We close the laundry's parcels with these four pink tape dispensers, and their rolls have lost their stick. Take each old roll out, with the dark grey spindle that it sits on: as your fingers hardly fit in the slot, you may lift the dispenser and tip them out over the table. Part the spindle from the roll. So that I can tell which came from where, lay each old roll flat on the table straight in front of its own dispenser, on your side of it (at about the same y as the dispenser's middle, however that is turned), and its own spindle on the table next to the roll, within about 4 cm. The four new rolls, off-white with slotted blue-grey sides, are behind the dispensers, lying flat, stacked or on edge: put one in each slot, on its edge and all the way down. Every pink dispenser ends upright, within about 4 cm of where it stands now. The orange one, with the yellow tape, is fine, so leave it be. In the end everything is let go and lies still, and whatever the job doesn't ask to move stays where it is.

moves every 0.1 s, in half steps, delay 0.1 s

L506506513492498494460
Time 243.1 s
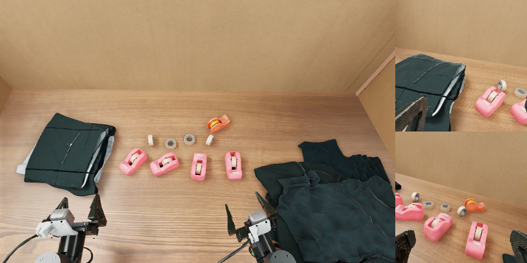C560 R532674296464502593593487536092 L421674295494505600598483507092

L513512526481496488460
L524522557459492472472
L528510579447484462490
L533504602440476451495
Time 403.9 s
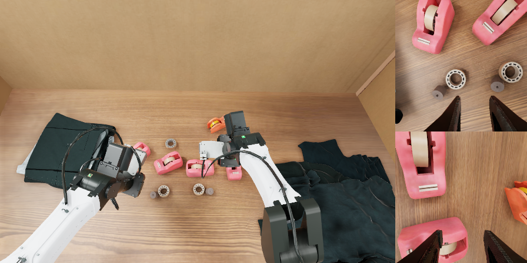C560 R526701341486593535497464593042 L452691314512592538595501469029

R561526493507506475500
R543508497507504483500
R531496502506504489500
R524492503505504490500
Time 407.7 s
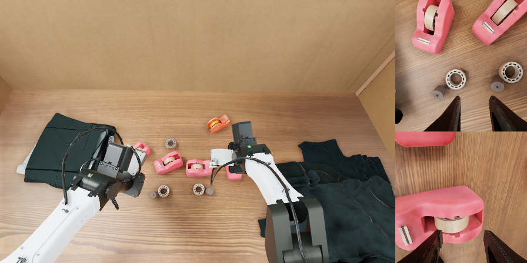C560 R535706340497593537496463593042 L452691314512592538595501469029

R501510499
R501510499
R501510499
R501510499
R501510499
R501510499
R501510499
R501510499
R501508499
hold
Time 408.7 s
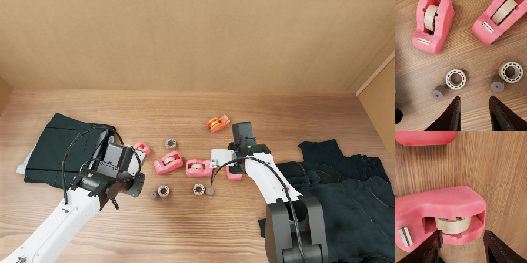C560 R535707340497593536497464593042 L452691314512592538595501469029

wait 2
R496504498
R493506498499498499500
R492506497
R490504498
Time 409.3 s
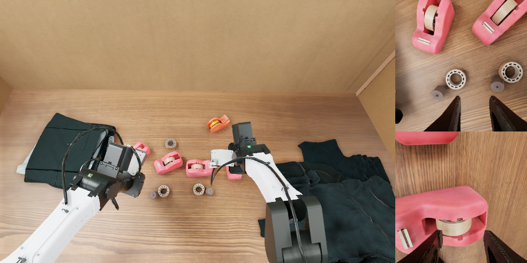C560 R535708340497593536497464593042 L452691314512592538595501469029

R490502498
R492502500
R493500498
R493496498
R493496498
R492496500
R492496500
R492496500
R494496500
R494496500
R494496500
R494496500
R494496500
R494496500
R494496500
R494496500
R494496500
R496496501
R497496503
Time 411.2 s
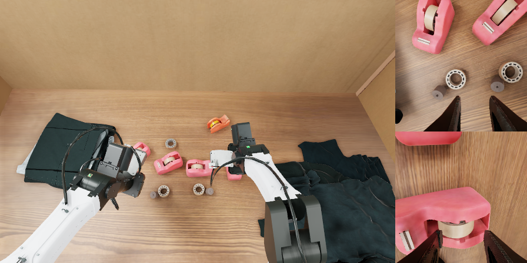C560 R535708340498594535496465593042 L452691314512592538595501469029

R498496504
R500496503
R500496503
R500496503
R500496503
R500496503
R500496503
R500496503
R500496503
R500496503
R499502501
R499506499499500501500
R499508499
R499512499497500500500
R499516496
R499520496494500500500
R499522496494500500500
R499518496
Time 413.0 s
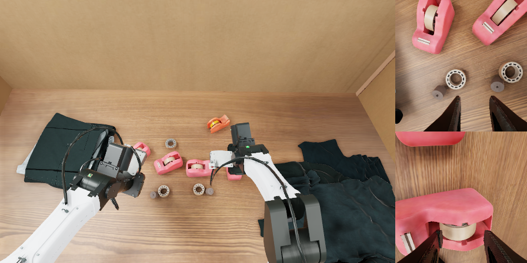C560 R535710340498594534496466594042 L452691314512592538595501469029

R500512497
R499508499
R499508499
R499508499
R499508499
R499508499
R499506499
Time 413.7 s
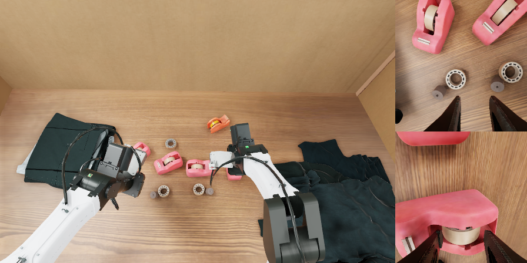C560 R535711339498594533496467594042 L452691314512592538595501469029

R499504499
hold
hold
R499502499500500500495
R499502499500500500495
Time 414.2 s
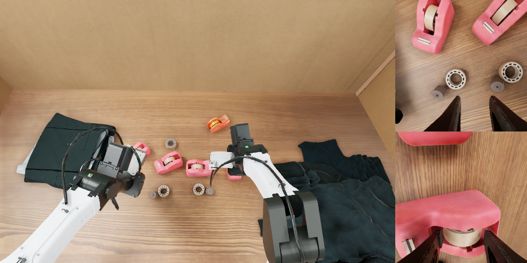C560 R535711339498594533496467594040 L452691314512592538595501469029

R500502500500500500494
R500502500500500500494
R500502500500500500494
R500502500500500500494
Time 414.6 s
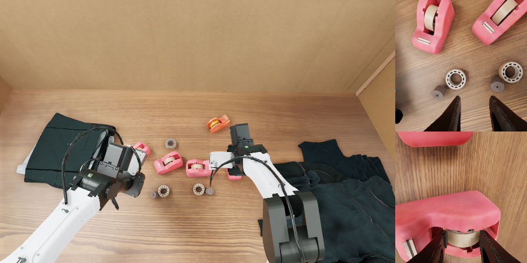C560 R534711339498594533496467594031 L452691314512592538595501469029

R500502500500500500494
R500502500500500500495
hold
R501502499499500501507
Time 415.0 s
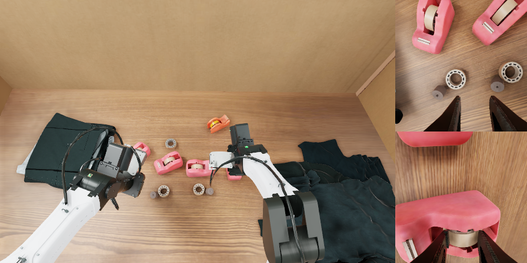C560 R534711339498594533496467594030 L452691314512592538595501469029

hold
hold
hold
hold
R501502499500500500514
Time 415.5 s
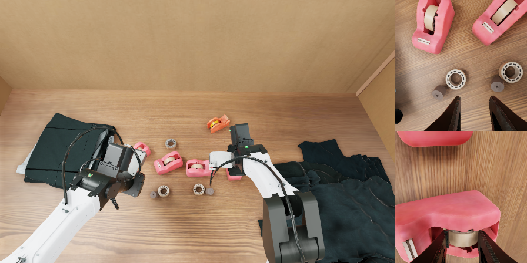C560 R535711339498594533496467594033 L452691314512592538595501469029

R500502500500500500513
R501502499500500500507
hold
hold
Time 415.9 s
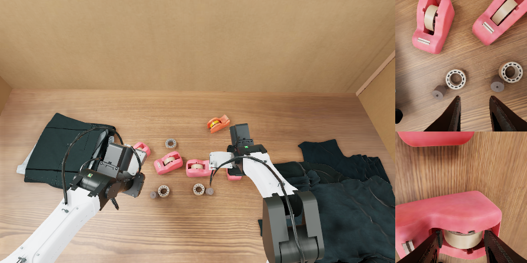C560 R535711339498594533496467594043 L452691314512592538595501469029

hold
hold
hold
hold
hold
hold
R499500499
R500502500
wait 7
R499502499499500499495
R500502500500500500495
R501502499500500500494
R501502499500500500494
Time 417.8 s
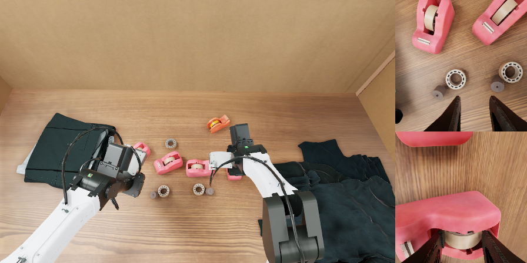C560 R534711339498594533496467594036 L452691314512592538595501469029

R500502497499500499494
R500500500499500499494
R500500500499500499495
R503500500500500500495
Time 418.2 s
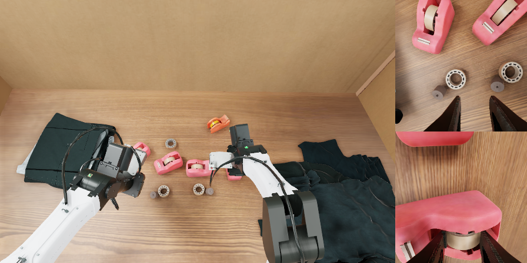C560 R535712339498594533496467594034 L452691314512592538595501469029

R501500499500500500507
hold
hold
hold
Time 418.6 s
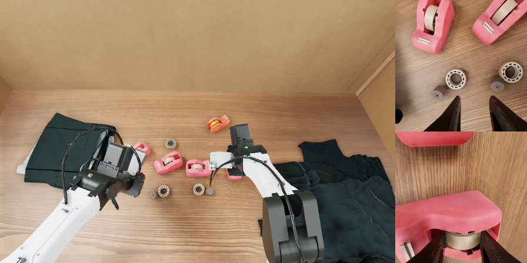C560 R535712339498594533496467594034 L452691314512592538595501469029

R500488500
R500476500503500500500
R500458500507500502500
R500442500513500502500
R499422501515500502500
R499412501518500502500
R500414494517504504500
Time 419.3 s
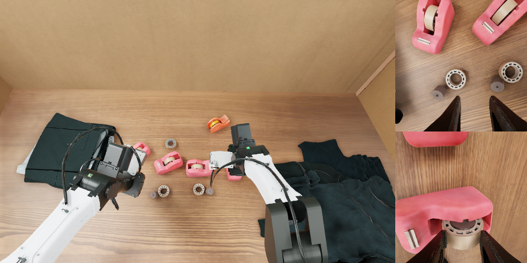C560 R535705338498593536496464593034 L452691314512592538595501469029

R501418486512510505500
R504442448490530507500 L505502514500496500531
R507464415470548508500 L513502529501492499531
R505478401458566510500 L529504568501482499514
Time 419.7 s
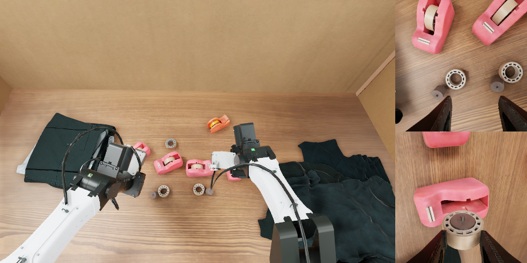C560 R536701327500597525505475597034 L453692315511592537596500471059

R504476405460576512500 L544504603504474499500
R501480432473572508500 L557504629506464497500
R498492453483560508500 L556506638506458497500
R494508481494542508500 L555506639506454497500
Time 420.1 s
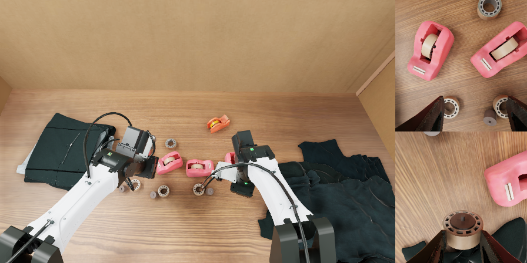C560 R538702312503600500537498593034 L462693334507591540599499484059

R494526487497526508500 L552510633503454497500
R495538491497514505500 L549516623503454497500
R493544495498508504500 L547518619504456499500
R495536497498506504500 L535530584503466500500
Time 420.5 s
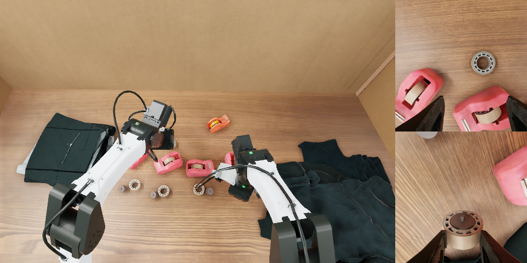C560 R537709310501600499546500589034 L472696357500591542600497507059

R496526496 L525538555506476500500
R496510498 L512546522501486501500
R496504498 L509550510501492501500
R497500500 L510552508
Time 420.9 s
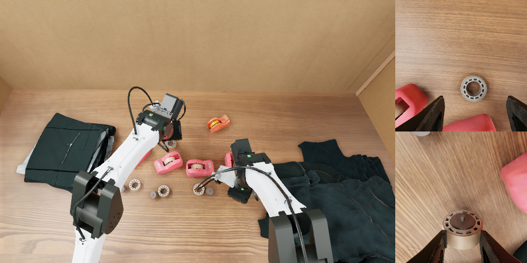C560 R537711309501600498546501589034 L474700362498590544599495514059

R496500501 L506564495497496505500
R496498501 L502568487493498507500
R496498501 L501562489493498507500
R496498501 L499548490493498507500
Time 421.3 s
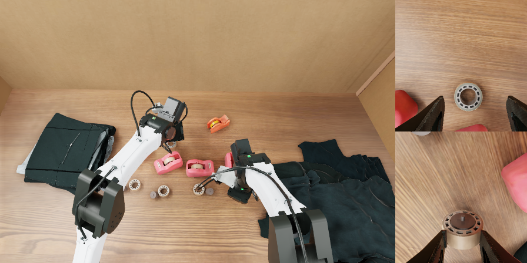C560 R537711309501600498546501589034 L475704363498590544599495515059

R496500501 L498538491495498507500
R496498501 L499534493495500507500
L498534491495500507500
L498532491495500507500
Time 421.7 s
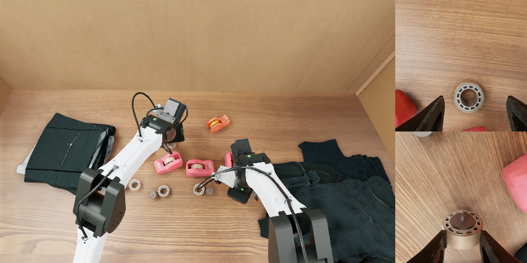C560 R537711309500600498547502588034 L475705363497590544599495515059

L498532491495500507500
L499530493495500507500
L499530493496500504500
L499532493496500504500
L499532493494500505500
L499530490494500505500
